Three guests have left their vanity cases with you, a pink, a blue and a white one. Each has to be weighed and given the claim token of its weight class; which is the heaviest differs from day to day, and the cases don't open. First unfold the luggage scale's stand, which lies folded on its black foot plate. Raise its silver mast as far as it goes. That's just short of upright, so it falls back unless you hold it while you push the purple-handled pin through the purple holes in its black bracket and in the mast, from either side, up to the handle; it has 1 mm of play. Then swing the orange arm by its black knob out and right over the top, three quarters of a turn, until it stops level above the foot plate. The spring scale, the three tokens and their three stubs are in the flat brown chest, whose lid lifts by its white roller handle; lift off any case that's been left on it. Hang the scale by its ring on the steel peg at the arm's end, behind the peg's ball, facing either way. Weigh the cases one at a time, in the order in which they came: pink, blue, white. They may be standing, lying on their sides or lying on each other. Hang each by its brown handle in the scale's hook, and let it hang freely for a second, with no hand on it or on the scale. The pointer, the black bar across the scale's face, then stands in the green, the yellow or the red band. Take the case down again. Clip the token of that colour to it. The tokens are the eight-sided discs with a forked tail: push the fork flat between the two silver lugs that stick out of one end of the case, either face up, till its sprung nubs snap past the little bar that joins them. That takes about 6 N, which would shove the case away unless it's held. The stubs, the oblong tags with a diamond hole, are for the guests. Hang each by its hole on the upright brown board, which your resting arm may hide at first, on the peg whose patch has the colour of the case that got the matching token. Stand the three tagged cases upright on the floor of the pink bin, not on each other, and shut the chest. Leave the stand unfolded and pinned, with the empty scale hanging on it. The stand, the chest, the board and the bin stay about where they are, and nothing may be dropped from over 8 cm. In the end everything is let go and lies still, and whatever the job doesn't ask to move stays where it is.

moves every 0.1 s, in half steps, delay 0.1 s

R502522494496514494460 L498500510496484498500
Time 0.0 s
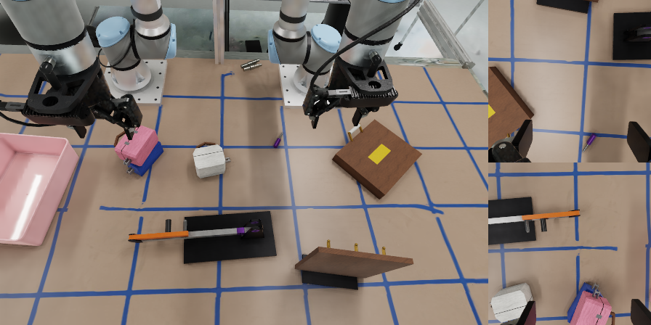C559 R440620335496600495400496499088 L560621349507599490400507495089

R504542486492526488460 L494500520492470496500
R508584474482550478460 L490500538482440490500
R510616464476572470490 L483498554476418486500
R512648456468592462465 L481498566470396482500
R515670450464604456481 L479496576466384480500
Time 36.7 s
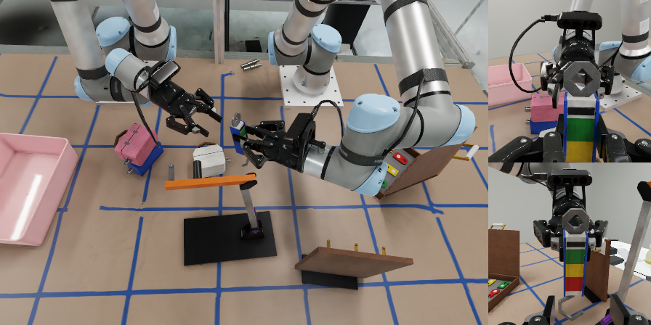C559 R492642362583515447446500416056 L506635355415521549550499587031

L484498502506506512490
L492500500504502506490
L494500500
hold
hold
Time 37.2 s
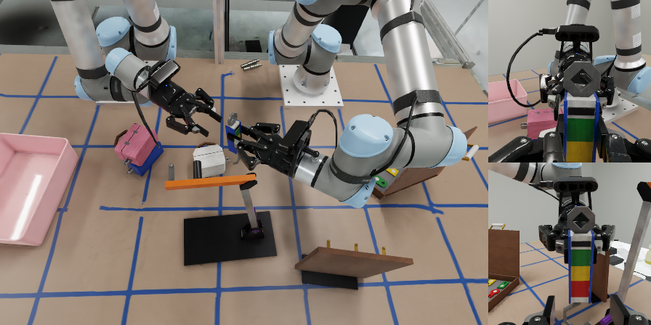C559 R492642362583515446446500416056 L503635355416511554554500584031

hold
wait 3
R514502486
R530504474502500502500
R544506464
R552508461
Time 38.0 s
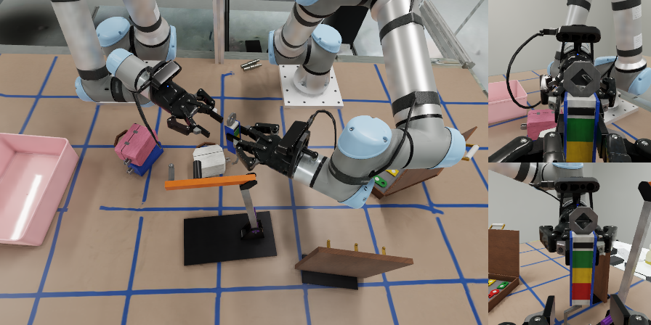C559 R494642361583516447446500416056 L502635355416510554554500584031

R552510461
R552510463
R550510465
R548510467
R536508476
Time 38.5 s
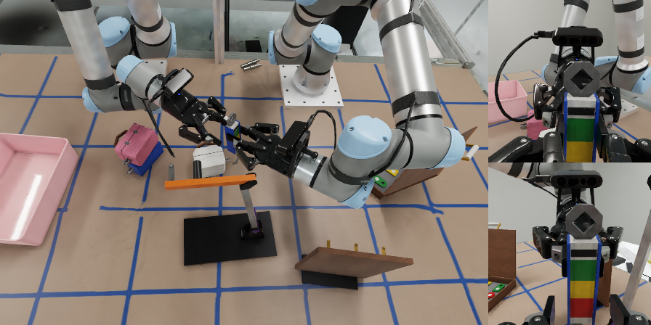C559 R501644355583517447446500416056 L502635355416510554554500584031

R524506484
R514504490
R508502494
R504502496502500500460
R502500498502500500460
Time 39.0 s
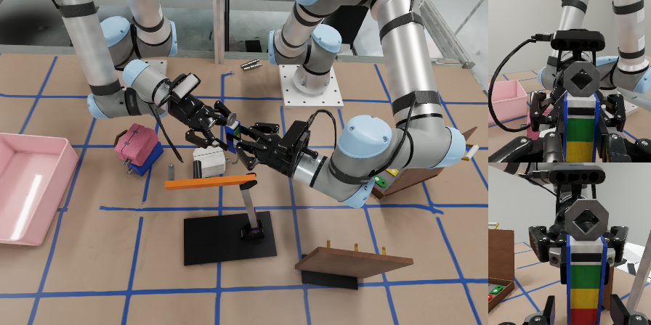C559 R505644353583517447446500416056 L502635355416510554554500584031

R500500498502500500460
hold
R498498500500500500460
R498498500498500500468
R498498500498500500469
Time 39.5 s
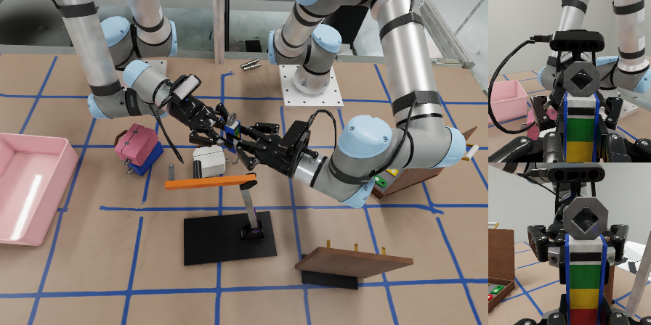C559 R506645352583517447446501416031 L503635355416510554554500584031

R498498500498500500469
hold
hold
hold
hold
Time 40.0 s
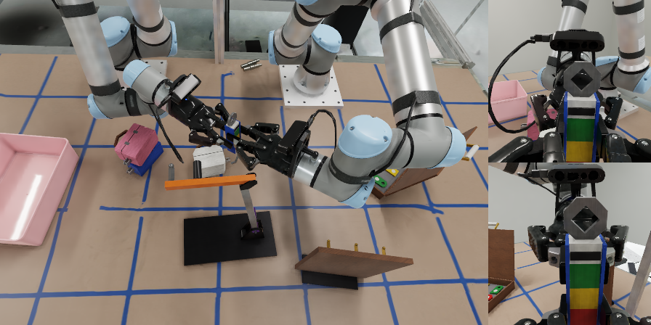C559 R505644352583517447446500416031 L503635355416510554554500584031

hold
hold
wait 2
L500502502500502500521
L500502502500502500521
L500502502500502500521
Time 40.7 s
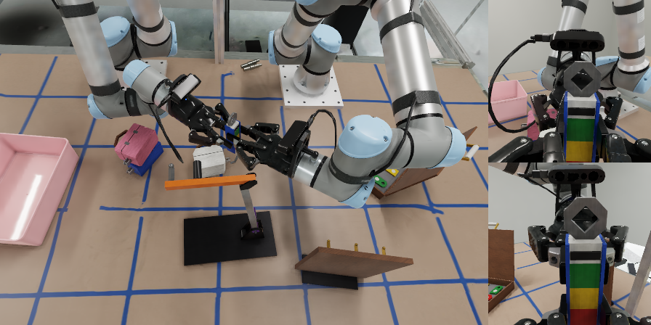C559 R505644352583517447446500416031 L503635355416510554554500584031

L500502502500500500521
L500502500500500500521
L500502500500500500508
L500502500
L500502500
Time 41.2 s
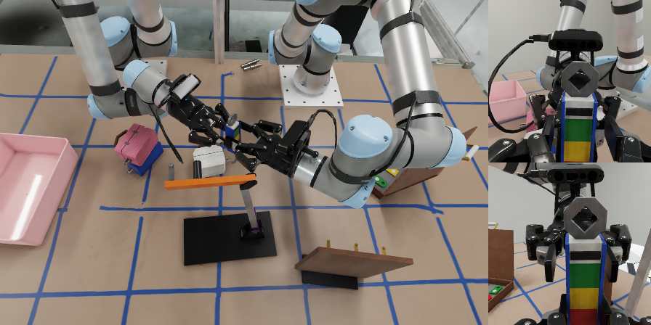C559 R505644352583517447446500416031 L503635355417511554554500584052

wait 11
L518498486
L536494474
L574498467496498492500
L608500463492496484500
L644514482482490466500
L668524502473486450500
R488496492502510502490 L686534520467484438500
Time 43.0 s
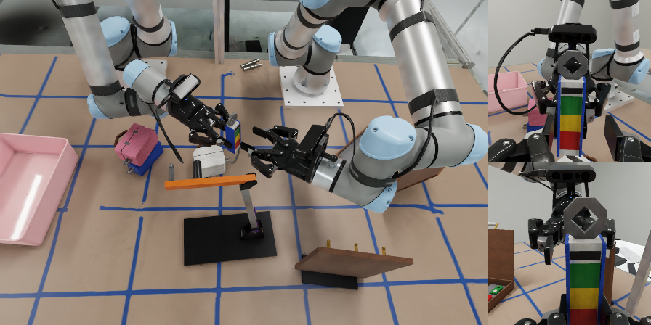C559 R505645352583517447446500416031 L514635351417517553553499585052

R476490482502520502490 L696542530461482428500
R454482466504540504490 L702546538461480426500
R435472451506556504490 L704550542461480426500
R417466437506572504490 L704554546465480430500
R403460427508584504490 L701556548469480436500
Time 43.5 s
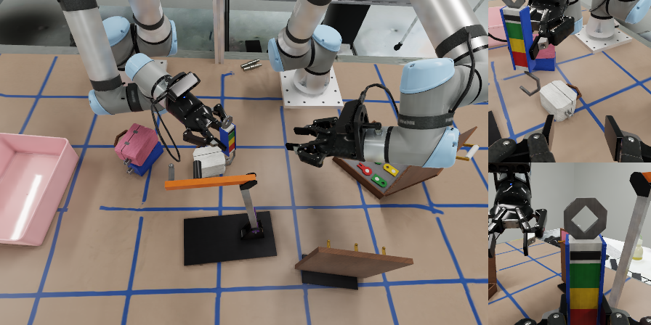C559 R501643348574519436435501424031 L543642356426554539546499589052

R393458423508590504490 L699560552473480442500
R387454421508594504490 L697564556477482448500
R393454425506590504490 L693568560480482454500
R399456431506584504490 L691572564484484460500
R415464423504568504490 L687576568488484466500
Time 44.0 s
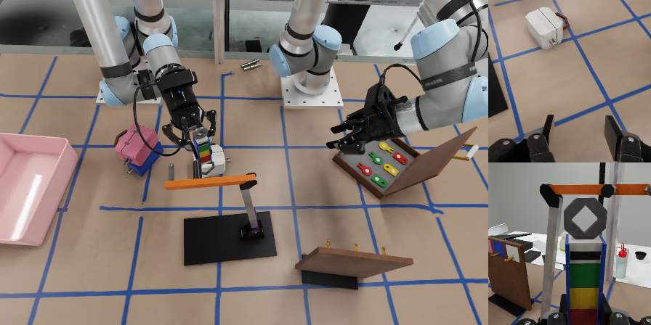C559 R485637336538524411408501461031 L573651363442578523537499593052

R431470413504552504490 L685578570488486468500
R451478413502534502490 L685578572490486470500
R467488414502520502490 L683578572490486472500
R481494436502510500490 L683578574492486472500
R488498456 L683580574492486472500
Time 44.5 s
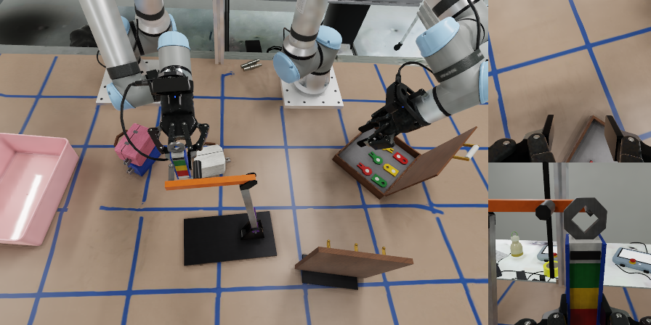C559 R476634326514526404401500485031 L598662372454587515530499595052

R494498476 L679578572492486474500
R496500488 L675576570492486474500
R498500494 L645582558492488478500
L615592547494490482500
L576592533496494488500
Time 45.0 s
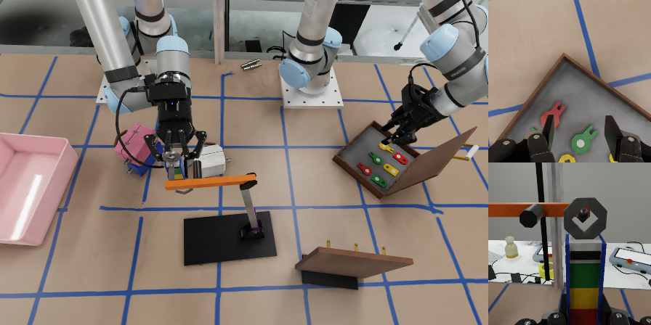C559 R475633320512526404401500487031 L626675383466594508522500597052

L546590520498496494500
L524566512
L512544506
L506526504
L504514502
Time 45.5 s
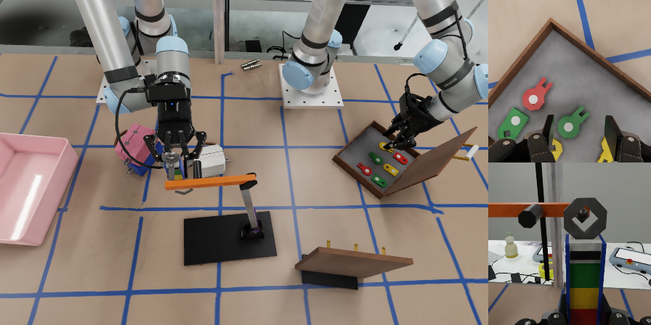C559 R475633320512526404401500487031 L633686386469595506520500598052

L504506502
hold
hold
hold
hold
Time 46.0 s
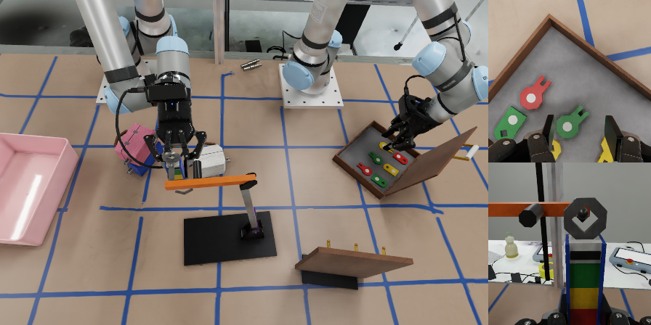C559 R475633320512526404401500487031 L634688387469595506520500598052

hold
R500500494
R502500488502500500490
R502500480
R504500470
R504502464
R504502460
R504502460
R504504460
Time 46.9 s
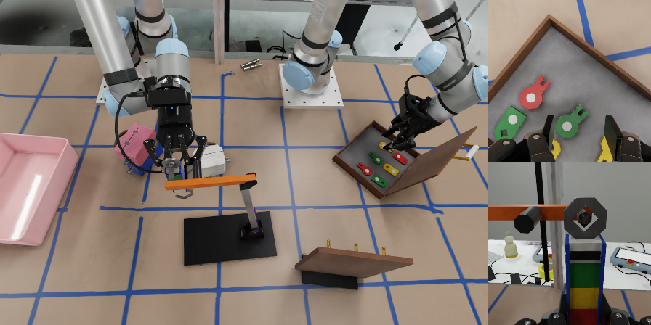C559 R475633316512527405401500487031 L634687387469595506520500598052

R504508462
R502514466
R502512474
R500510482
R500506490
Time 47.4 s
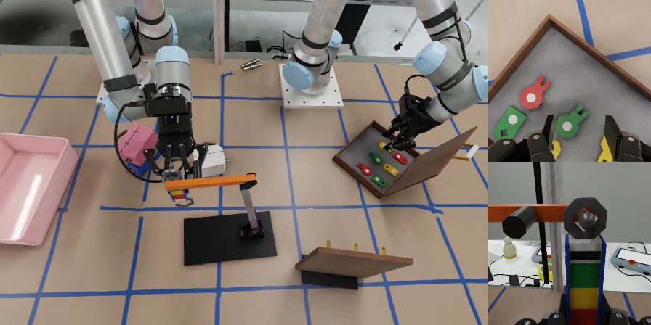C559 R476634311512527405401501487031 L634687387469595506520500598052

R500504494
R500502496
hold
hold
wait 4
R500500500500500500521
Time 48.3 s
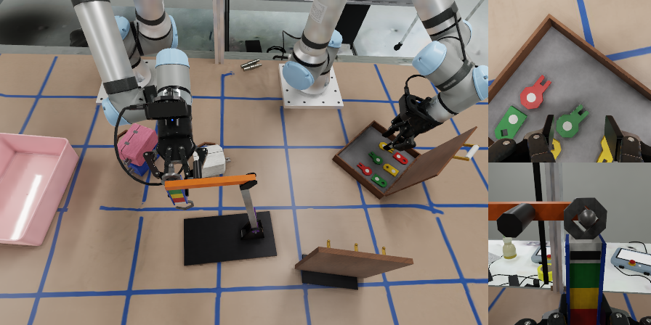C559 R476635310512527405401500487031 L634687387469595506520500598052

R500500500500500500521
R500500500500500500521
R500500500500500500521
R500500500500500500520
hold
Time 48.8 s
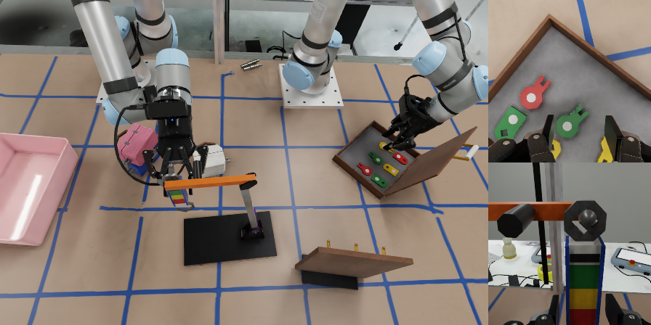C559 R476635310512527405401500487047 L634687387469595506520500598052

hold
hold
hold
hold
hold
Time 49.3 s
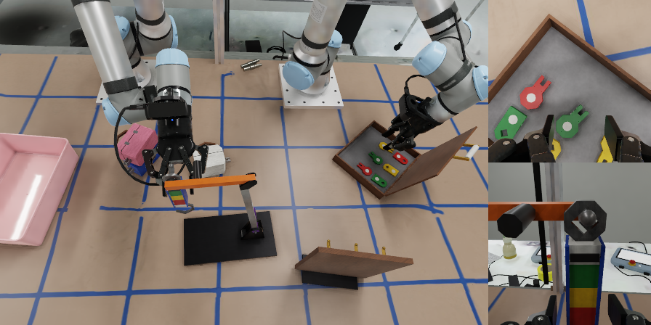C559 R476635310512527405401500487052 L634687387469595506520500598052

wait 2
R498494520
R496490540
R477488564
R463488584
R453492581
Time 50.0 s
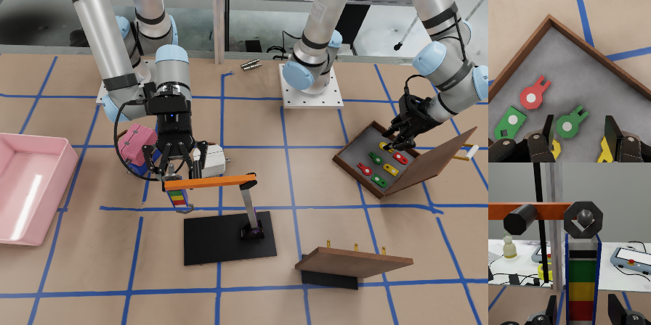C559 R475634314512527405401500487052 L634687387469595506520500598052

R447498573
R459500554
R472500534
R484500520
R492500510
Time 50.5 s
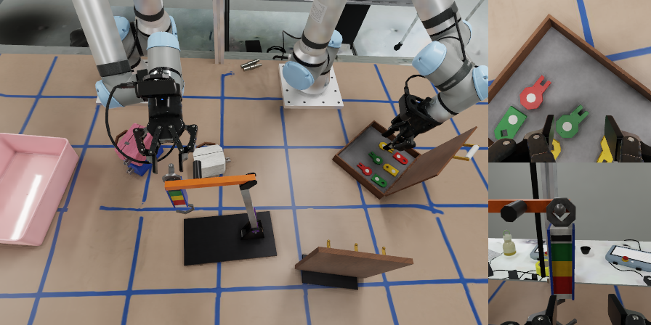C559 R469634323512527405401500487052 L634687387469595506520500598052

R496500506
R498500504
hold
hold
hold
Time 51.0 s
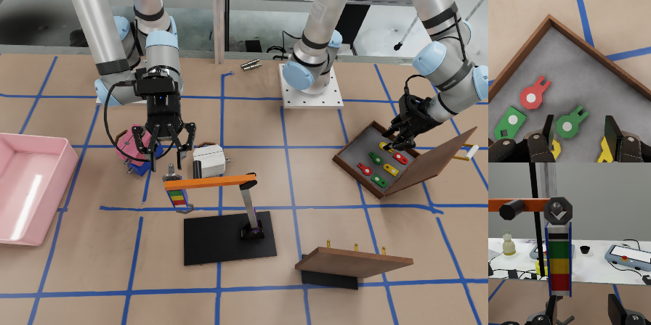C559 R468634324512527405401500487052 L634687387469595506520500598052

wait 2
R490504508508510496537
R478510518516518494537
R458520538532534486537
R441528555544548482537
R425534571556562477526
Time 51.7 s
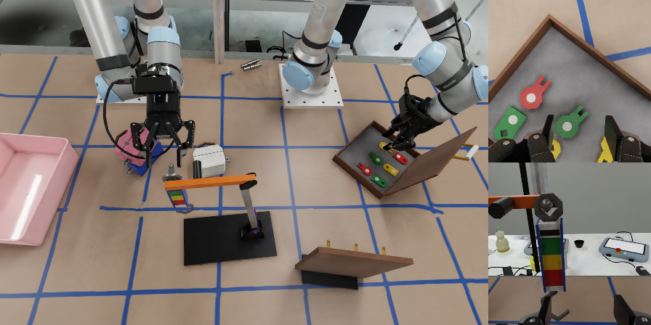C559 R465635326507533406400504494070 L634687387469595506520500598052

R413540583564570475511
R407540589568576473500
R403538595572580473500
R401540599572580469500
R399540603572582465500
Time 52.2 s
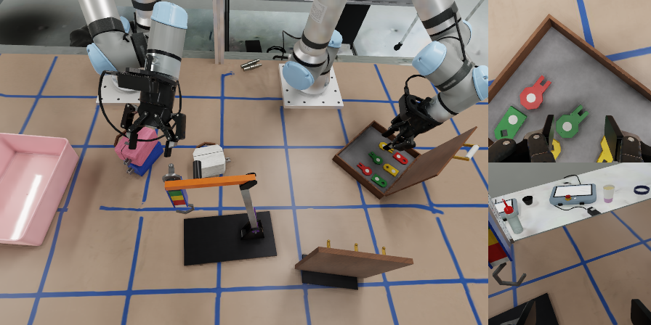C559 R453641338483563424406513532088 L634687387469595506520500598052

R395542607570584459500
R395542611569584451500
R393544615563588441500
R393546617557590435500
R395548617549592425500
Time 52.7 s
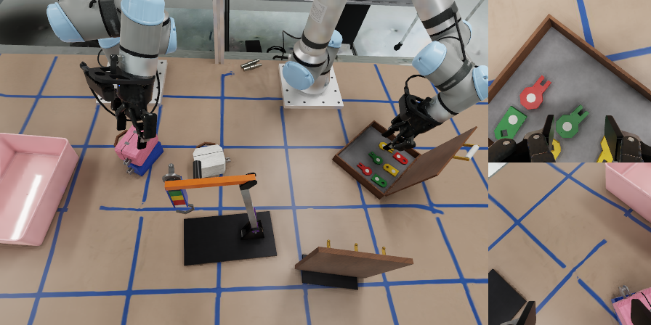C559 R437648353476590462432512572088 L634687387469595506520500598052

R395548615541594420500
R399550613533594414500
R401550609525596410500
R403548605521594408500
R405548601517594408500
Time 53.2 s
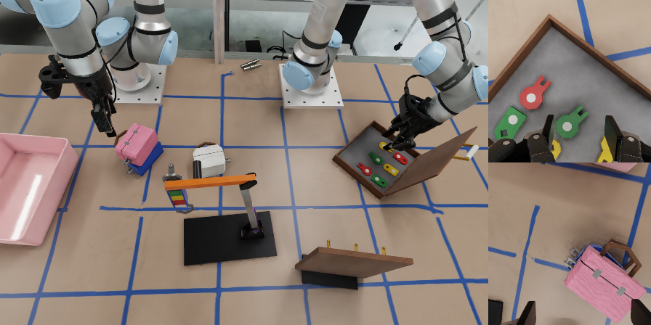C559 R421656370505599488480512597088 L634687387469595506520500598052

R415548591513586416500
R425548579511580424500
R449570557507562442500
R472592538504546456500
R492598520502530472500
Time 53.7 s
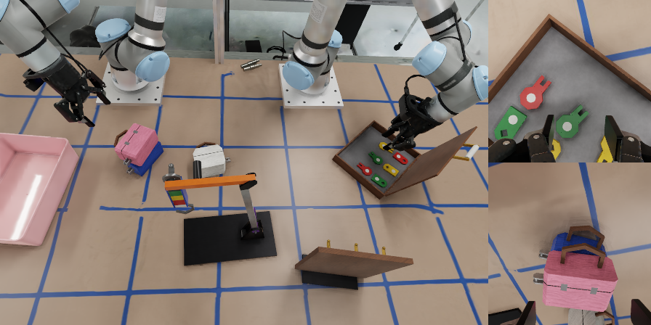C559 R408664384540591486526504596088 L634687387469595506520500598052

R504598508500518484500
R508572502500510492500
R506548500500504496500
R504526500
R502514500
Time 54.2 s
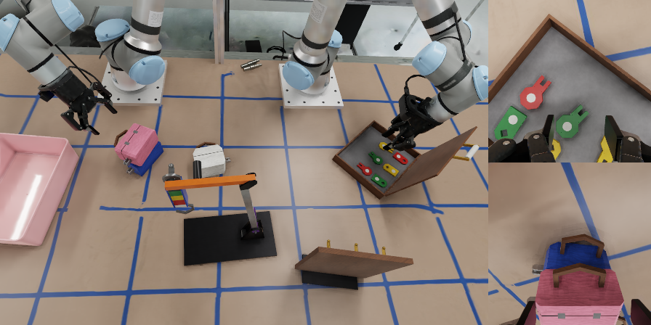C559 R408676385546587482536500593088 L634687387469595506520500598052

R502506500
hold
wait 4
R508522498
R516546494
R526568490
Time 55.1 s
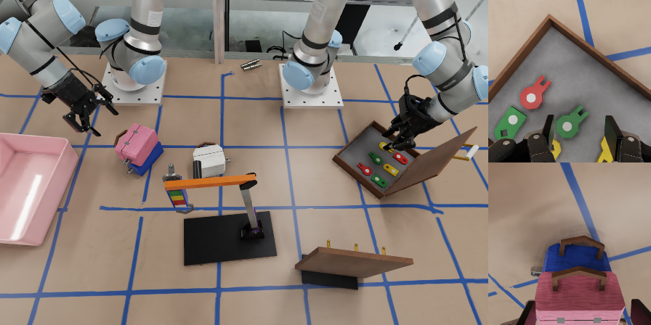C559 R408678385547587482536500593088 L634687387469595506520500598052

R534584486
R536584486
R536578486
R528556490
R518536494
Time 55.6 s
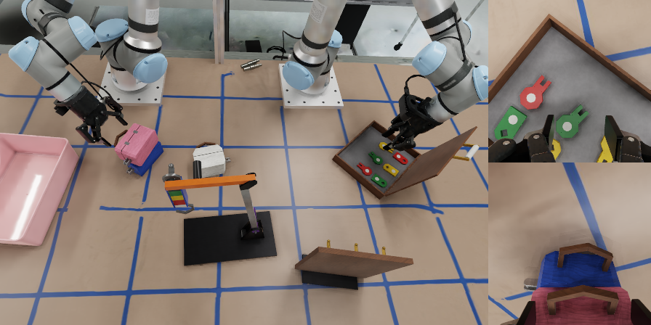C559 R412688383547587482536500593088 L634687387469595506520500598052

R510520496500500500460
R506510498500500500460
R502504500500500500460
hold
R500500500500500500460
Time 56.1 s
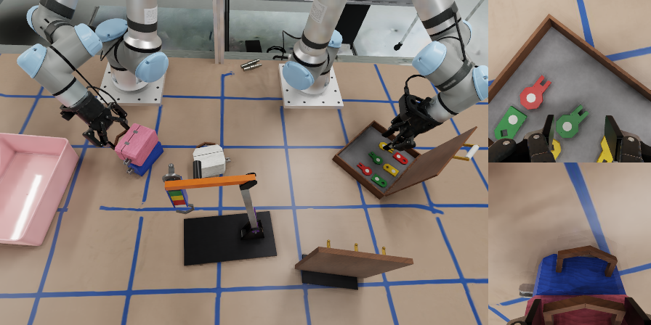C559 R415693383547587482536500593075 L634687387469595506520500598052

R500500500500500500460
R500500500500500500460
R500500500500500500460
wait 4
R500490500504500510490
R500482500508500522490
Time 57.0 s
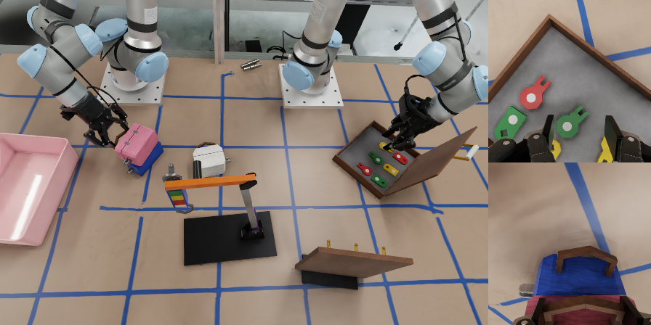C559 R415693383547587482536500593071 L634687387469595506520500598052

R500464500516500542490
R498450498523500560490
R498438498527500574490
R498430496531500586490
R500428492531500592490
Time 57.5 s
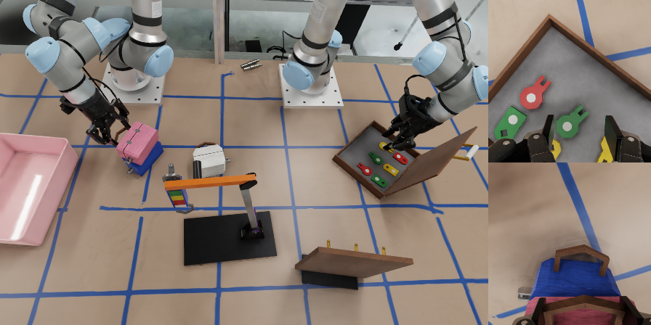C559 R415690383530595490535498594071 L634687387469595506520500598052

R502430492533500596490
R506436490531500594490
R508440488531500592490
R508440488525498580490
R508438488521498568490
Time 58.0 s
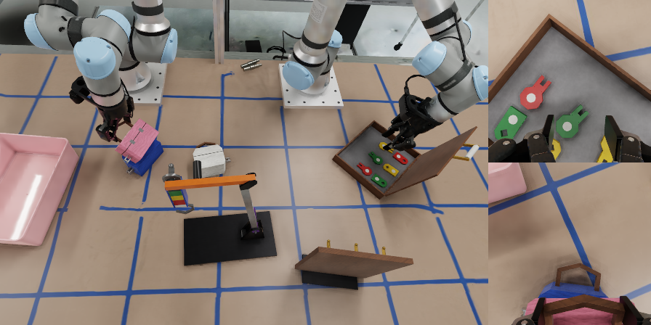C559 R416681383484598509536498593071 L634687387469595506520500598052

R508414490515498552490
R508388490512498538490
R510372486508488528490
R514362482506480520490
R518384472504456514490
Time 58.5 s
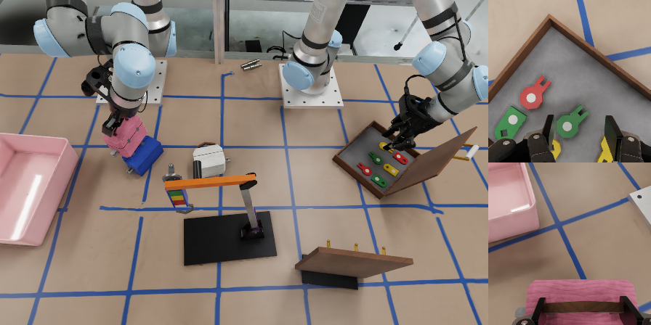C559 R417669382455588518536499593071 L634687387469595506520500598052

R524406462504434508490
R531438450502408502490
R537460440502388498490
R541476432502374496490
R543486430502366496490
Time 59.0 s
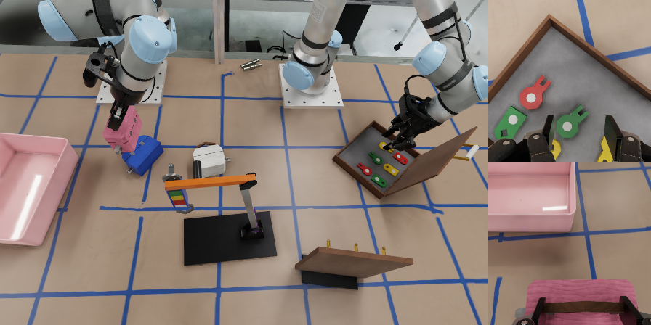C559 R421655376448585501499498600071 L634687387469595506520500598052

R545490428502362496490
R545492428500360496490
R547492429498360496490
R545492428496360496490
R545492428492362494490
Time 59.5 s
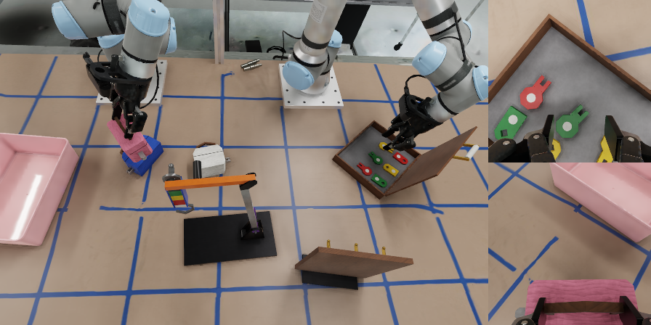C559 R428655365463588469434498575071 L634687387469595506520500598052

R547492429488362494490
R547490431482364492490
R547490431480366488490
R547488433476370486490
R545486434474372482490
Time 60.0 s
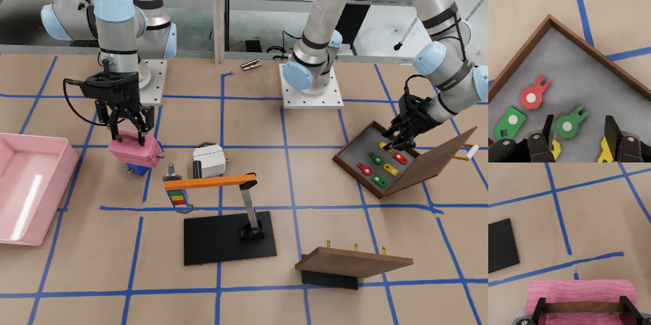C559 R435655356494587451402504520071 L634687387469595506520500598052

R545486436470376478490
R543486438468378476490
R543486440466380472490
R541486442466382470490
R539484440464384468490
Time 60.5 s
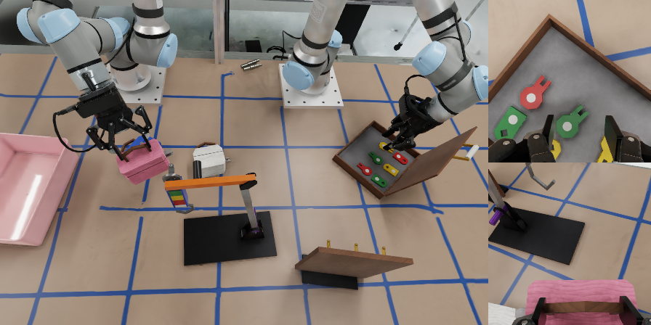C559 R443655346541578453415514449071 L634687387469595506520500598052

R537484442464386468490
R537486442466390468490
R535486444466392468490
R535488442468396468490
R535490440470398470490
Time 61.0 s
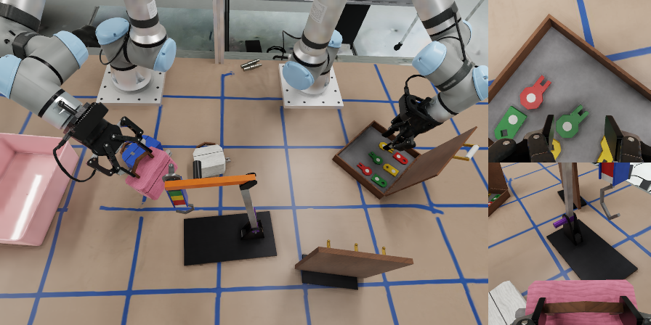C559 R449654338574563477461512409071 L634687387469595506520500598052

R539498422474410472490
R543506404478422476490
R545518380484446482490
R548528361488466488490
R541530370492482494490
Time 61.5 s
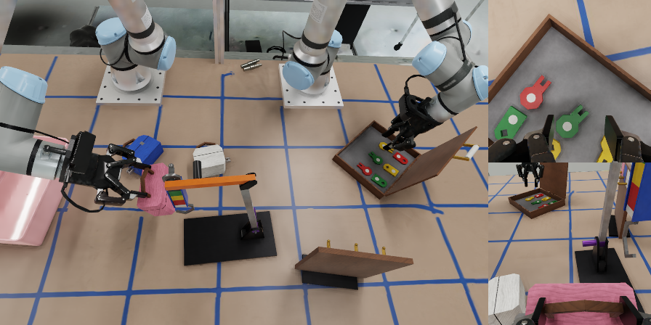C559 R455655326586551506505503400071 L634687387469595506520500598052

R537528382496490496490
R525520418
R517510446
R508504470
R504500484
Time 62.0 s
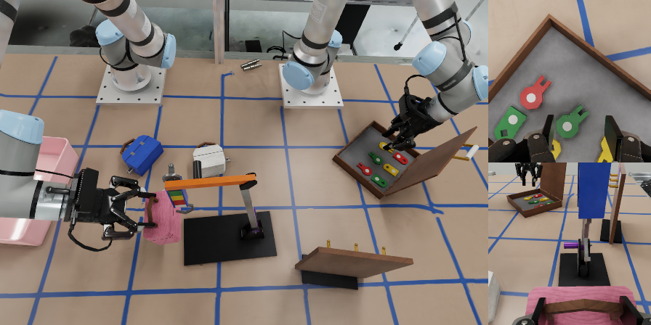C559 R460659311586550510512501401071 L634687387469595506520500598052

R500496492
R500496496
R500496498
R500496498
hold
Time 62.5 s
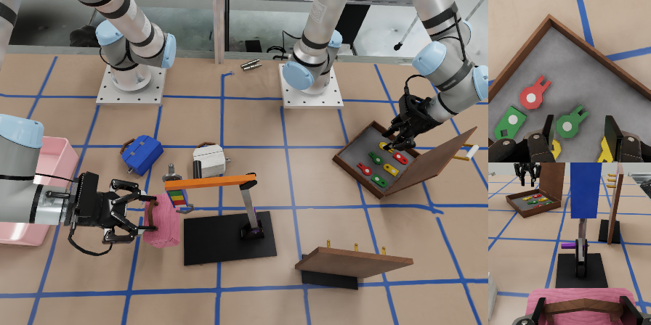C559 R460659309586550511512500401071 L634687387469595506520500598052

hold
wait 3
R516500502498500512490
R532498502498500524490
R550496505496500534490
R564496505496502538490
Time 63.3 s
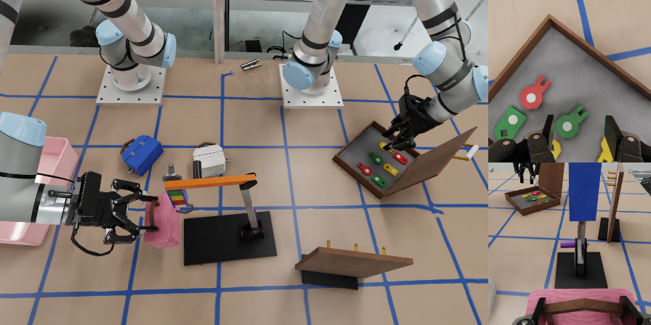C559 R462659309584553510512500401071 L634687387469595506520500598052

R570496507496502532490
R572496507496502522490
R572498507498500514490
R570498509498500506490
R558508507
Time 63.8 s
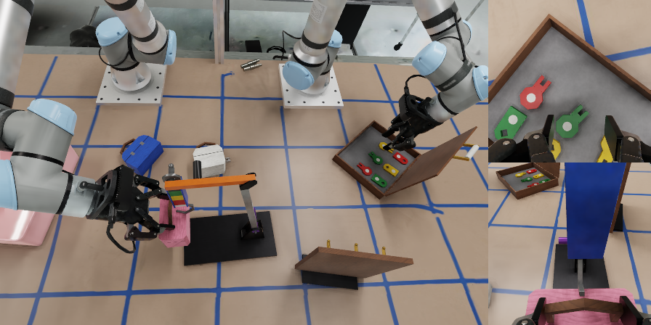C559 R472658310576565509511500401071 L634687387469595506520500598052

R546516506
R530532504
R518546504
R510562502
R504572502
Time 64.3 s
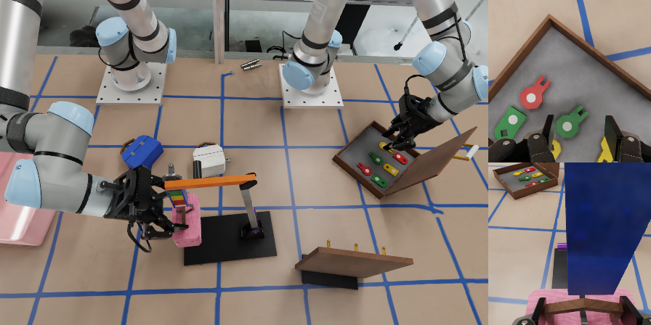C559 R478661311575565509512500401071 L634687387469595506520500598052

R502576502
R502578502
R502560502
R500542502
R500526502502500500518
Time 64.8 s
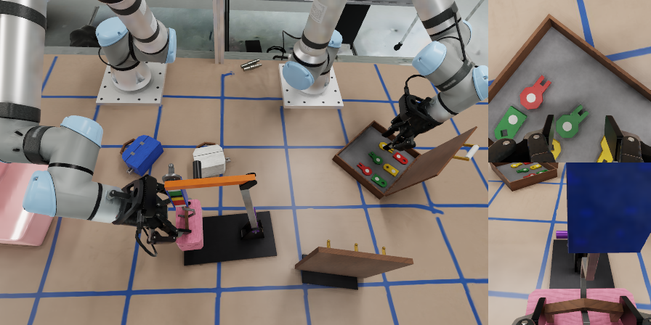C559 R479671311575565508512499401071 L634687387469595506520500598052

R500516502502500502518
R500510502502500502518
R500508500502500502518
R500506500500500500517
hold
